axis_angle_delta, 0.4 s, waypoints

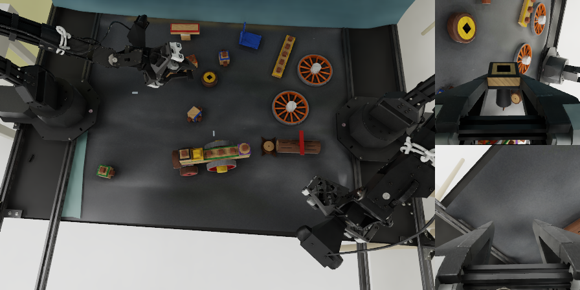R -261 -265 161, 0 0 -100, 64 77 0, 43. L 91 87 142, 27 -77 -58, 11 -57 81, 30. Camera -307 -14 811, 27 1 -96, 7 -100 1

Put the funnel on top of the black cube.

right position: 0.0 0.0 0.0; rotation: 0.57 0.73 -0.38 0.1
left position: -6.9 -2.9 2.1; rotation: -0.57 0.66 0.49 36.3; gripper: 0.0
